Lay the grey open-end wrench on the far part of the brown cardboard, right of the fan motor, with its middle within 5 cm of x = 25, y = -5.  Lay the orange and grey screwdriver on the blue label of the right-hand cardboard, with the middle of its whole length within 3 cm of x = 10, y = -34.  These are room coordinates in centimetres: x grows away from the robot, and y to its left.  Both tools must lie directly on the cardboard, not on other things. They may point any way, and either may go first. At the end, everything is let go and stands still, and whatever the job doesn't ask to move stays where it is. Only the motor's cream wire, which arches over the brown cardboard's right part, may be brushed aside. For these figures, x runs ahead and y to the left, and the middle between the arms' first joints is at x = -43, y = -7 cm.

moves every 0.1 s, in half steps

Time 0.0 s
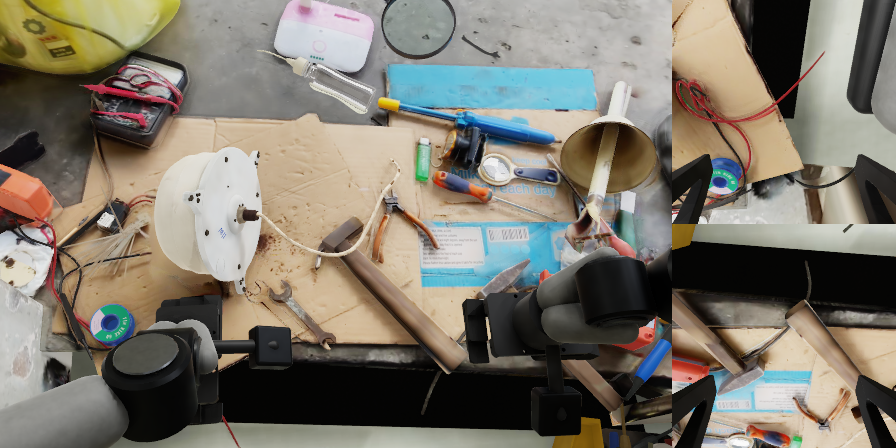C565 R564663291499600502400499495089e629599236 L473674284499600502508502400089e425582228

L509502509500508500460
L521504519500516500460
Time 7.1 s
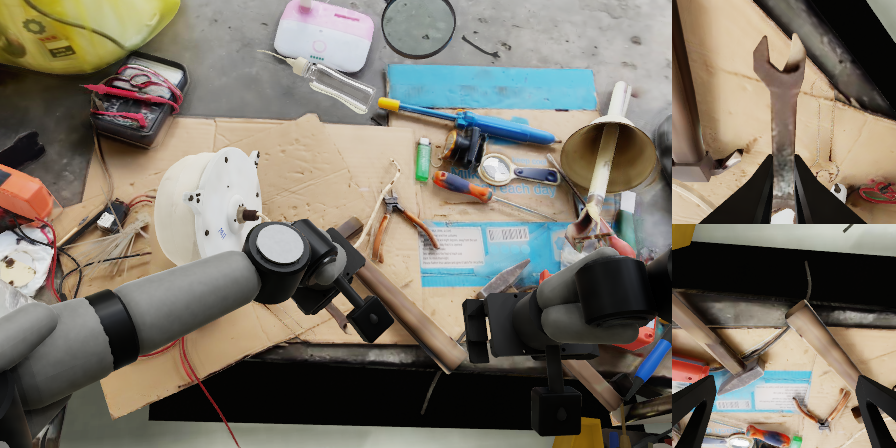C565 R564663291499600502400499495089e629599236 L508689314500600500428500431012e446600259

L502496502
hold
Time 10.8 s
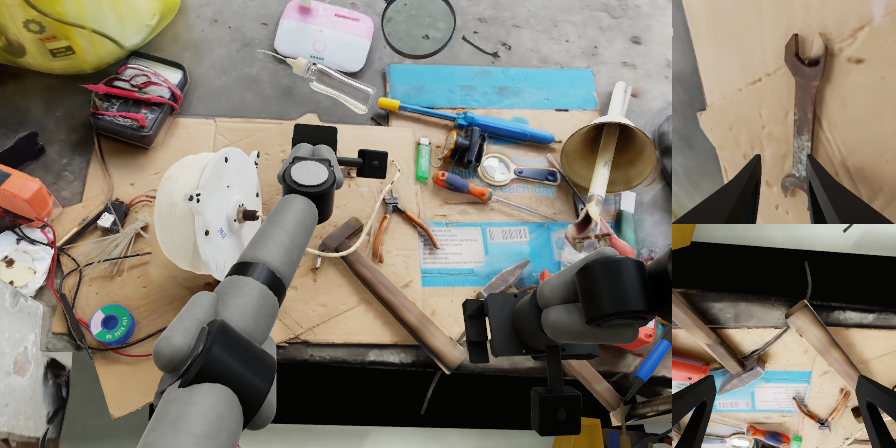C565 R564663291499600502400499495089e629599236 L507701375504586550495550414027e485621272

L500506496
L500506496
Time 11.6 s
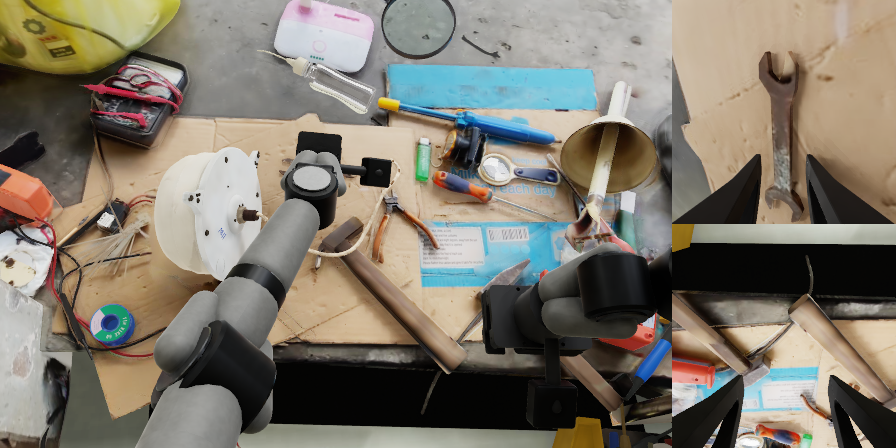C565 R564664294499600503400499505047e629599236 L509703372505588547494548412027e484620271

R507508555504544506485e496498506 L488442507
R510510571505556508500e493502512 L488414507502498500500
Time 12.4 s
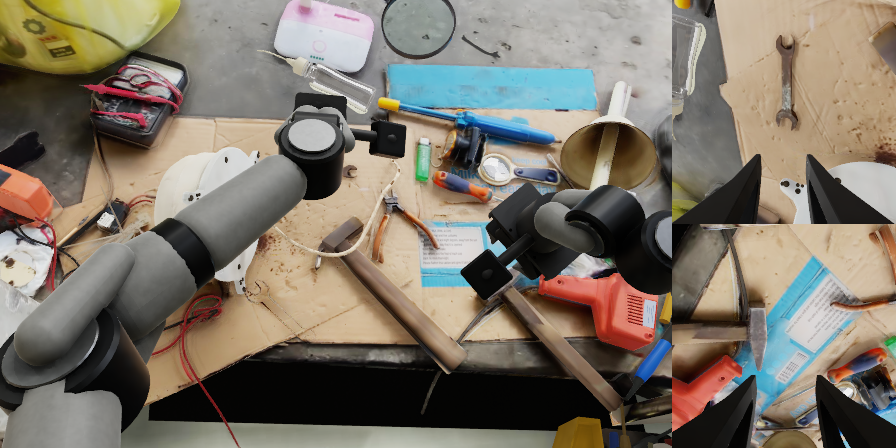C565 R569668325496599513441486580037e624609243 L508670359504593535494536407027e462601268

R503508582507562510500 L472456406486494503500
R501518574503562510500 L475474396484496503500
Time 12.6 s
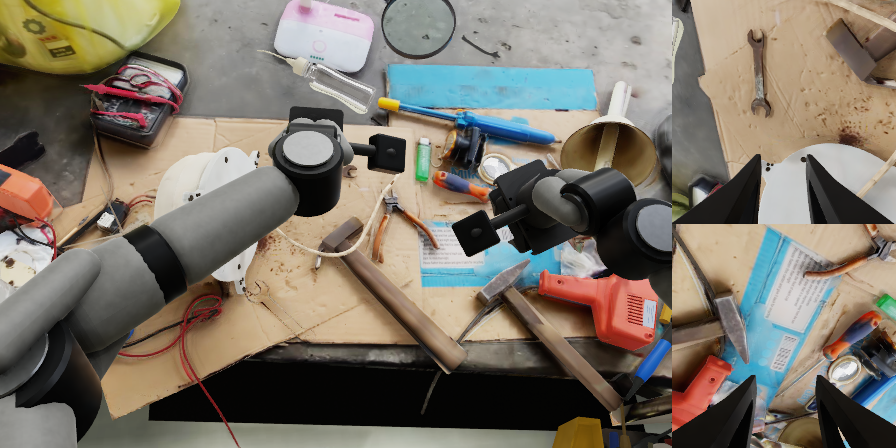C565 R571669334496598517462482591037e621614247 L506666349504595530495530405027e455596265

R501522572503562508500 L477480394484496503500
R497524572505562510500e447532551 L473484394484496503500
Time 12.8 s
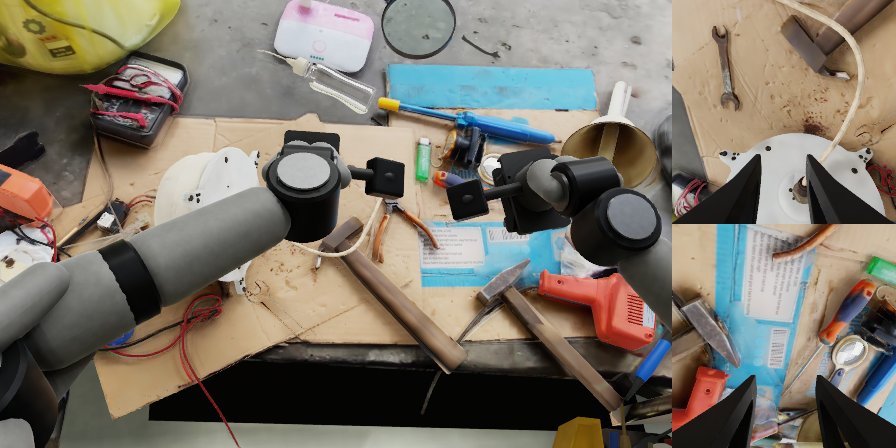C565 R572672341498598519485481597037e616619251 L505665337503597524495524403027e450593262

R497528572505562510500e441526552 L471486394484496501500
R501538582507560508500 L460486397484496503500
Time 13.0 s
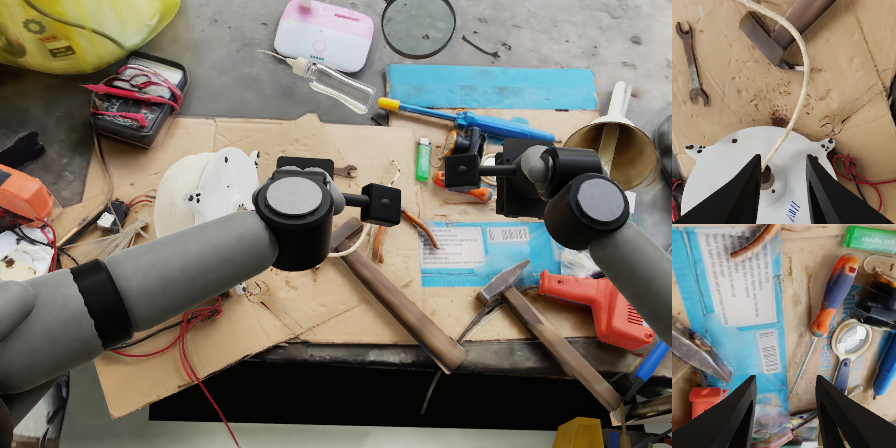C565 R574676349500598521509479597037e609622256 L502664326503598518496518402027e445590258

R499548586507558508500 L452488399482496503500
R492558568505542508500 L442488404484496503500
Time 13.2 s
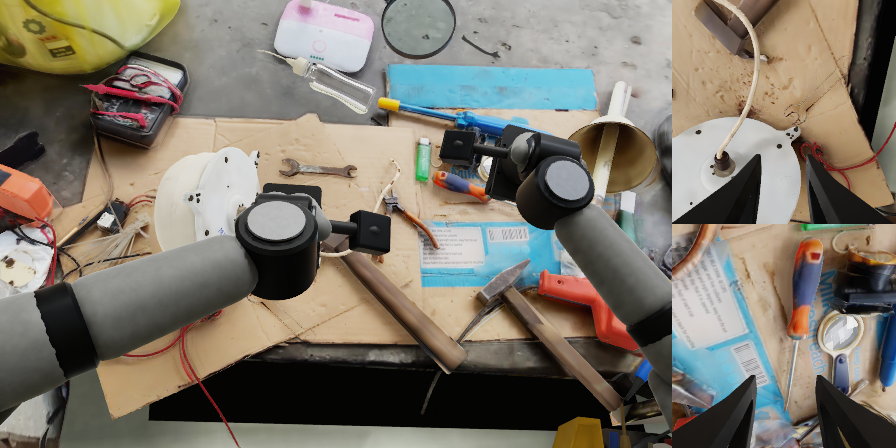C565 R574683356502597522527478594037e601626261 L498663316503599512496512401027e440586253

R489560553504526506500 L434490408484496503500
R492550538502512504500 L433494422486496503500
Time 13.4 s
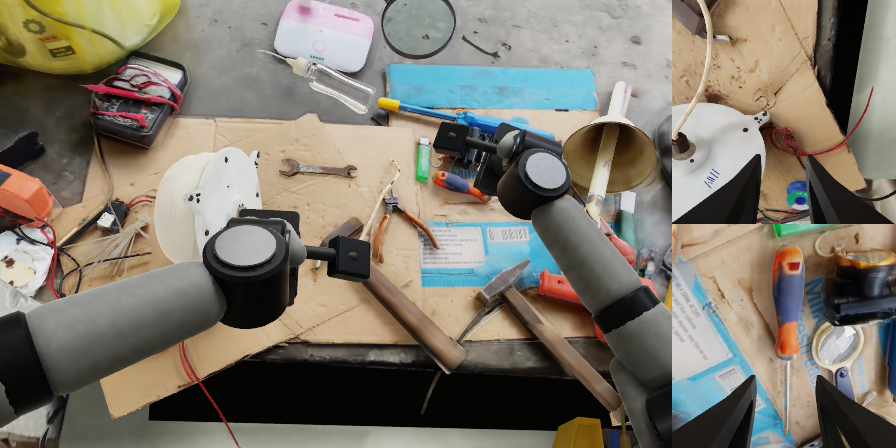C565 R575689361502597523535478591037e594630264 L492663307501600506497506400027e436583247

R494544524502504502500 L438494438488496501500
R491526515 L455494455490498501500
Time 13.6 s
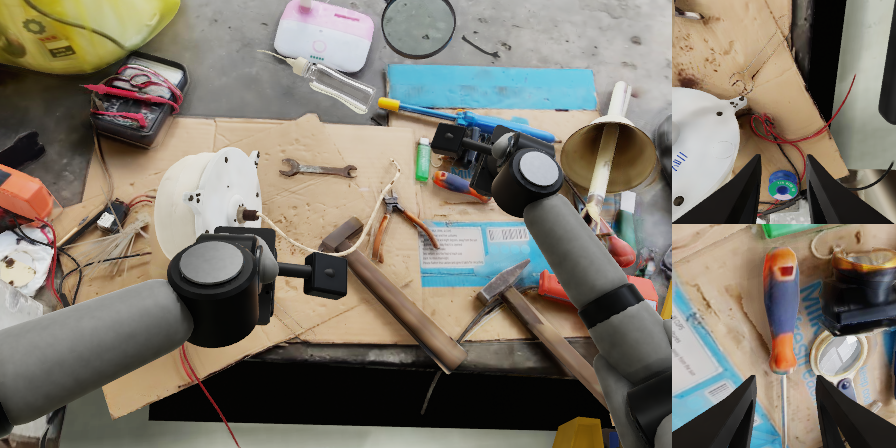C565 R574693363502597524536477590037e591631266 L486663302501600502498502400027e433581242

R493518510 L466496466492498501500
R500510506 L485496481
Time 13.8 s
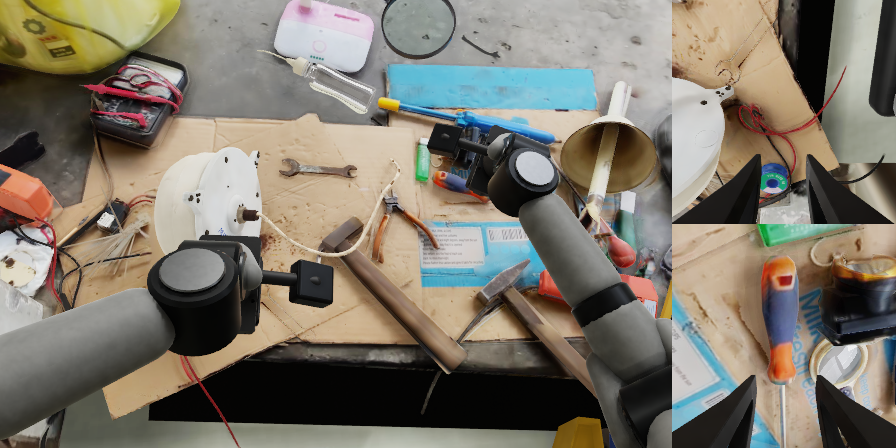C565 R574694364502597524536477590037e590631266 L483663299500600500499500400027e431579239

R502504504 L497496490
L502496494
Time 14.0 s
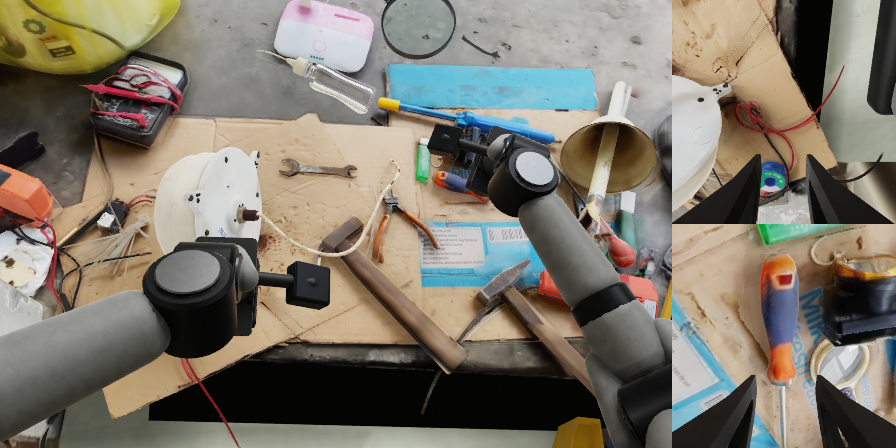C565 R574694364502597524536477590037e590631266 L483663299500600500499500400027e431579239

L502496494
L502496494
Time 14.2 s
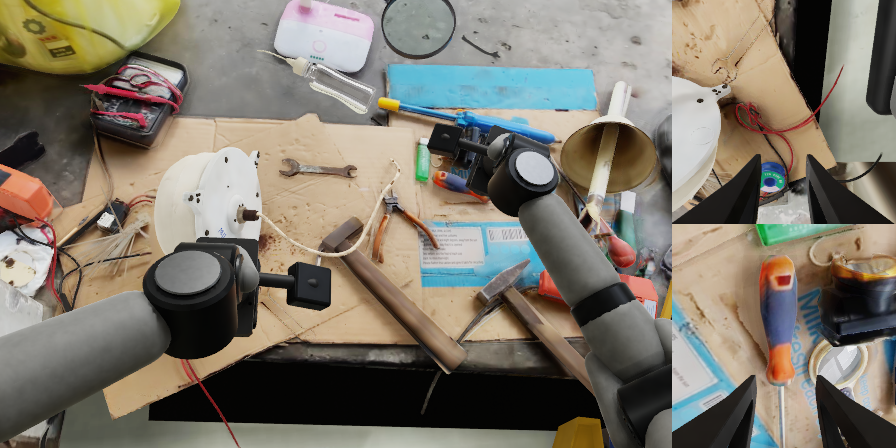C565 R574694364502597524536477590037e590631266 L483662299500600500499500400027e431579239

hold
hold
